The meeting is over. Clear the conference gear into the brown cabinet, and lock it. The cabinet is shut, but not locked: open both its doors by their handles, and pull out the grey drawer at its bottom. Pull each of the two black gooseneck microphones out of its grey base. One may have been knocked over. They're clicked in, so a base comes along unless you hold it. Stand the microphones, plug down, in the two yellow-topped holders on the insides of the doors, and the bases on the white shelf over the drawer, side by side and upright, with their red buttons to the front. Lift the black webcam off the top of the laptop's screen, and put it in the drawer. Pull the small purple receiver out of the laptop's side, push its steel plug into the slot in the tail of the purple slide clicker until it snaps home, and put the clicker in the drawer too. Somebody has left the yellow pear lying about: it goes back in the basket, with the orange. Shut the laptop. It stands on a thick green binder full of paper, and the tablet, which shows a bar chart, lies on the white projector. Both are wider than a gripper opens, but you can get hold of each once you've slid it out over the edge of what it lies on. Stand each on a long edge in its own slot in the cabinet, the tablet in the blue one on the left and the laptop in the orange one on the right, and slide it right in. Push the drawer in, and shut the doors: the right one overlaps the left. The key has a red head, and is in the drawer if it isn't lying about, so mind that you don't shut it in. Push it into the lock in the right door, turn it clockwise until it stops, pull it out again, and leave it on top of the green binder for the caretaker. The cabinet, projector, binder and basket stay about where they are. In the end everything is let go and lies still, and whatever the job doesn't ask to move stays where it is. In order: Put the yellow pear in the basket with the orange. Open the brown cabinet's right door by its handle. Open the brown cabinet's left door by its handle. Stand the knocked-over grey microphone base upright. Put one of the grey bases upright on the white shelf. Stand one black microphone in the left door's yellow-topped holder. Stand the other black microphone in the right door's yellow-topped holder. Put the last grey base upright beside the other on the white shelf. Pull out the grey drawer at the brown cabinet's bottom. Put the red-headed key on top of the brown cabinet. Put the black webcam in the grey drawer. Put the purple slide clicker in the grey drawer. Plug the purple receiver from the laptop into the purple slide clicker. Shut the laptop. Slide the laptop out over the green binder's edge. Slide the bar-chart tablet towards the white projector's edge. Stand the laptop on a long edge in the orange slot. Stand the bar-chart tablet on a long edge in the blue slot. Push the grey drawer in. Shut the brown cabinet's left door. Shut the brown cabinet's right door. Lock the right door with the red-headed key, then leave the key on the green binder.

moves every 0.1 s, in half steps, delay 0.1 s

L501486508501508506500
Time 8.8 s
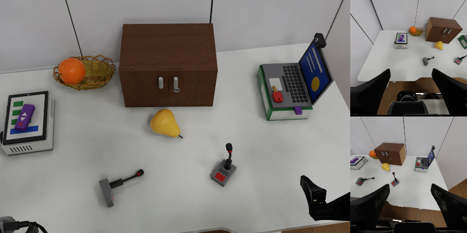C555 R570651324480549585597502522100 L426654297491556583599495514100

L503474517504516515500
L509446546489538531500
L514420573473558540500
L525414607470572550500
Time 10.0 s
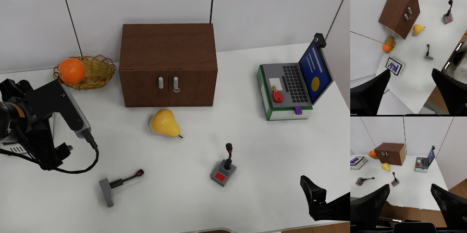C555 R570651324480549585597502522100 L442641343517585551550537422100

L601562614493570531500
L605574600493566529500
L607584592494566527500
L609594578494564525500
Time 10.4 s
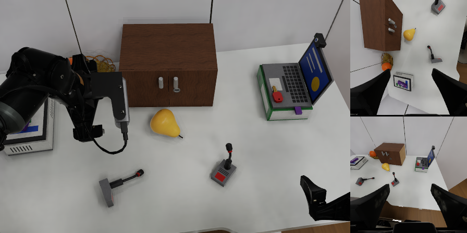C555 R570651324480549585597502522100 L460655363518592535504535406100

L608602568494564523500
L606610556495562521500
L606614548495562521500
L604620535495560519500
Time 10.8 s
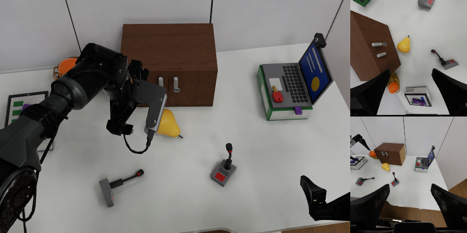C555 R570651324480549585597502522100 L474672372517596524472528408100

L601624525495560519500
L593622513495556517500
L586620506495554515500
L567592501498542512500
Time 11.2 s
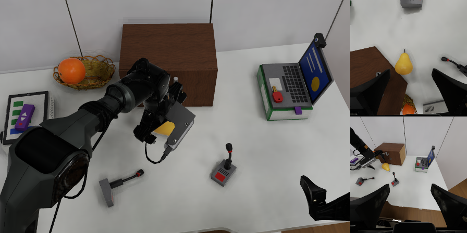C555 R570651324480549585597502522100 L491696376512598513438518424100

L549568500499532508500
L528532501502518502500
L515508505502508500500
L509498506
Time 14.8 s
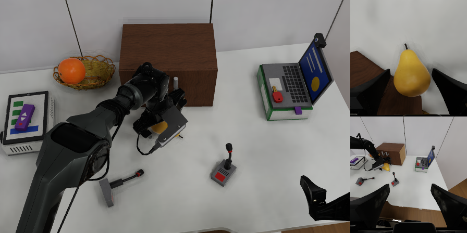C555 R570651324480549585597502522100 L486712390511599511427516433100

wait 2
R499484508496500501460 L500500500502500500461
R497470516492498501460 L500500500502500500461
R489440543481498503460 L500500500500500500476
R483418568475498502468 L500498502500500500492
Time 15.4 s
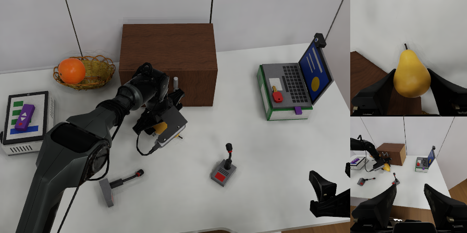C555 R569647326478553582597505523054 L486712390511599510427515433070

R470414598472498499481 L500498502502500500493
R458418619472498499494 L500498502502500500493
R440438632474498498500 L504496499
R425456636476498498500 L507494493
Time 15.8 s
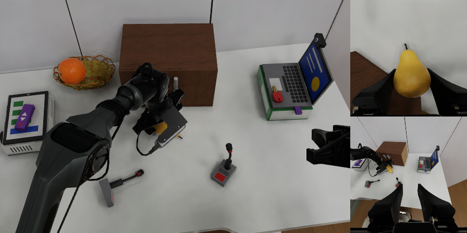C555 R562633343476567570597509524035 L486712390511599510427515433069

R415480636481500495500 L518486479
R411496636483500491500 L532478463
R403514626485498492500 L541470450500496498490
R395526621485498492500 L542466442500494498490
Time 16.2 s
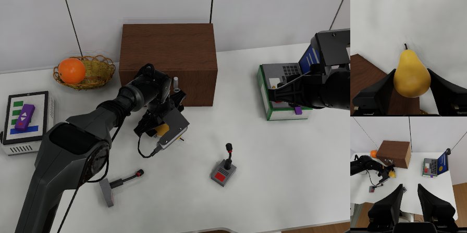C555 R550631362478575562597509523035 L488710386511599510427514433069

R389544610487498492500 L500470449495472493490
R386552603489498490500 L461476455491454491504
R386564591489498490500 L414484458484426485500
R385574585491498491500 L381488458481408481490
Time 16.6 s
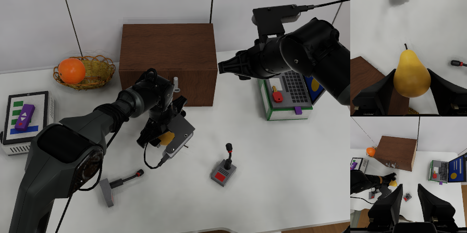C555 R532640380481583553597506524035 L487705376511599507439513422069

R385584573491498491500 L377490474482396475490
R386592565493498491500 L386488490486394473504
R392596551495496491500 L406484531497394471500
R398596542495496491500 L419482564503396468490
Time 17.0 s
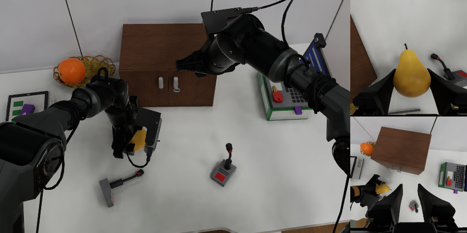C555 R511657392486588546597502525035 L464703371519598507499507400069

R422576530497498491500 L421478588507396467490
R444556521501498494500 L416474596510398465504
R472526512 L414470606514404466500
R487508508 L413468612518410466490
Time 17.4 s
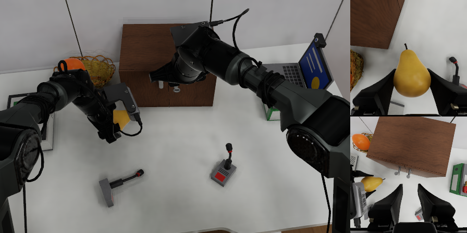C555 R501668395489589543596499527035 L453700382526594522547507412069

R493498507 L433468629523430473490
R495498507 L449466642526450478504
R495498505 L467462657533466483500
R495498505 L476460660536476488490
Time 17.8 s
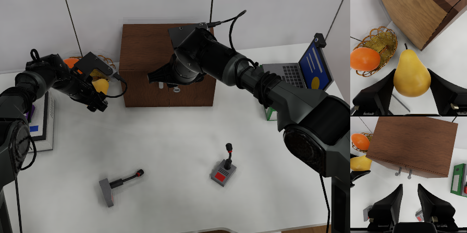C555 R501668396489589544596499526035 L442696403526587543577508437069

R495500505 L477460654538480490490
R495500503 L477462644538482490504
L482482609530486491500
L487498579522490491490
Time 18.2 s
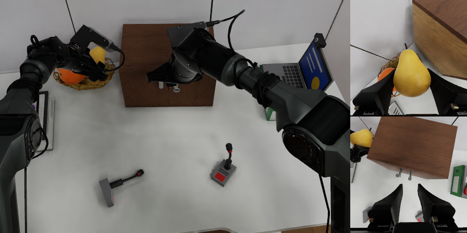C555 R500668396489589545596499527035 L439692427525575561583516447069

L492520547513494494490
L499532530507496497504
L503536521506496499500
L503534519506498499490
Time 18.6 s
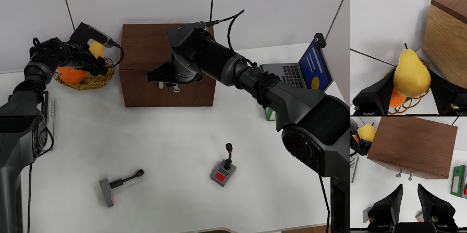C555 R500668396489588545596499527035 L437697434524572565585516450069

L501524516506498499490
L502518512504498499504
L502510511
L501502508504498499490
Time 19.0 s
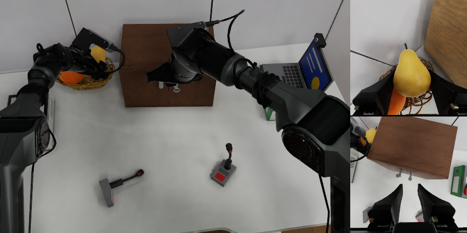C555 R500668396489588545596499527035 L437701434524571566585517451069

L503496509
L503496509504500499504
L501496508
L501496508504500501490
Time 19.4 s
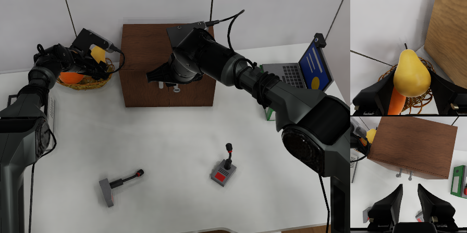C555 R500668396489588545596499527035 L437701435524571566586516451069

L501496506
L501496506502498500504
L501496504
L502498502500500500490
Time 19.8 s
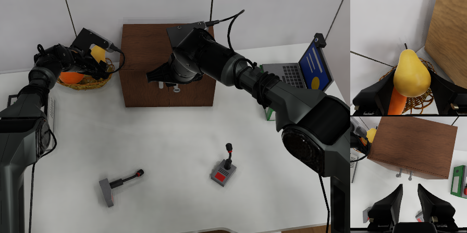C555 R500668396489588545596499527035 L437701436524570567586517452069

hold
L502502498500500500504
L502502498
L502504498500500500490
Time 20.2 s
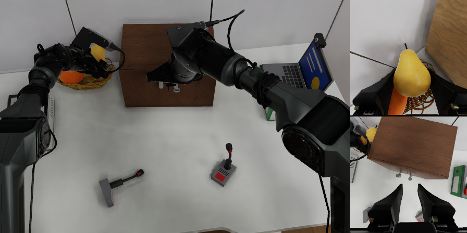C555 R500668396489588545596499527035 L437700436524570568586517452069

L500504498
L500502498498500500504
L502502498
L502500498500500500490
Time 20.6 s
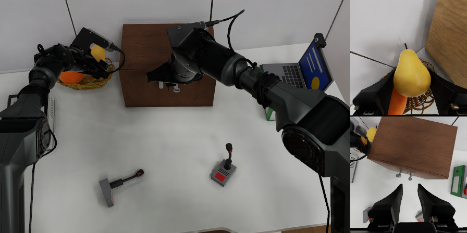C555 R500668396489588545596499527035 L437701436524570568586517452069

hold
L500500498500500500504
hold
L500496502500500500490
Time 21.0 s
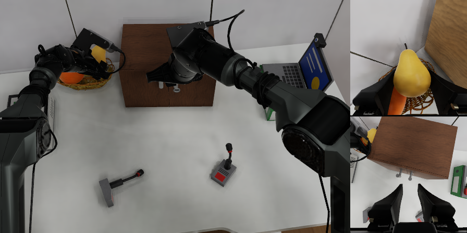C555 R500668396489588545596499527035 L437701435524570567586517452069

L500496502
L500496502500500500504
L500496500
L500496500500500500490
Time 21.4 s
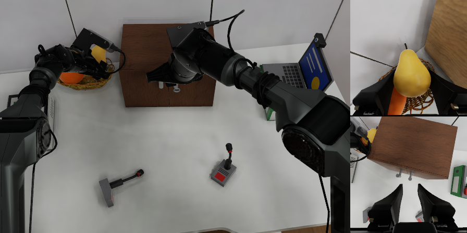C555 R500668396489588545596499527035 L437701436524570567586517452069

hold
L500498500500500500504
R499506504 L500498500500500500518
R499512508 L500498500500500500518
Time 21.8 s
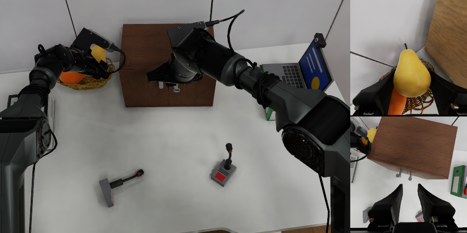C555 R500668396489588545596498527035 L437701436524570567586517452071

R497526516 L500498498500500500511
R498536524 L498496498
R495540530 L494480487
R497540530 L490466476
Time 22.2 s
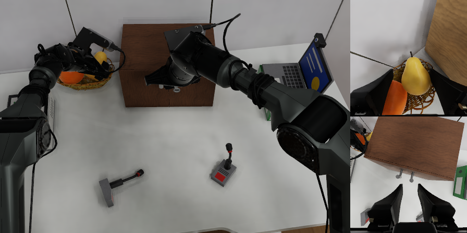C555 R498673398489589545596498528035 L437700435524570568586517452085

R502532527 L486450463
R502520523 L481440456
R503508517 L482452463
R502500512 L482466471
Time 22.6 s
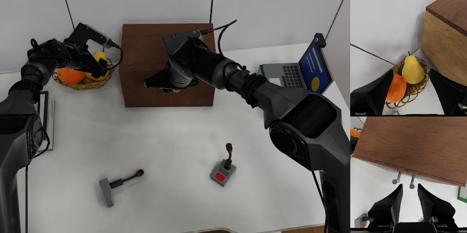C555 R498678400489589544596498528035 L437689429524570567585517451085

R504498511 L486488484
R505498509 L491502492
R505498509 L492506497
R505498509 L492508497
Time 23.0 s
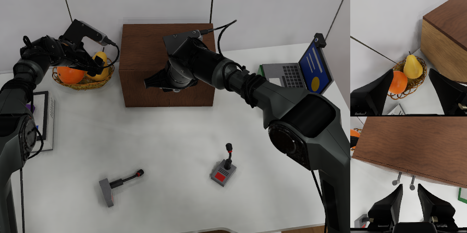C555 R498678401489589545596499528035 L436687428524570568585518451085

R505498507 L492508497
R503498505 L492508497
L494504499
L494500501
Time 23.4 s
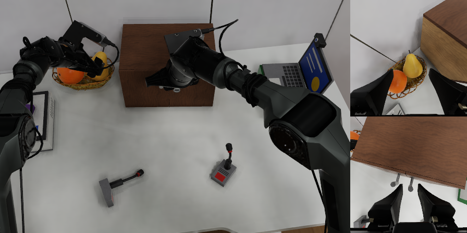C555 R498678402489589545596499527035 L436688427524570567586517451085

hold
hold
hold
hold
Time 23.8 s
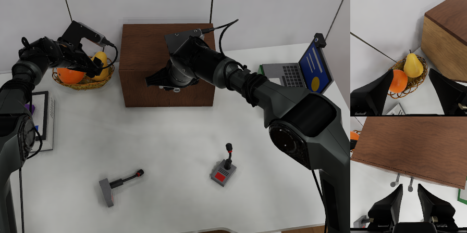C555 R498678402489589545596499527035 L435688427524570567586517451085

hold
R500500500502500500473 L508486491500500500460
R500500500502500500473 L513472482500500498460
R500500500502500500486 L530440462498500498464
L543416444499500496483
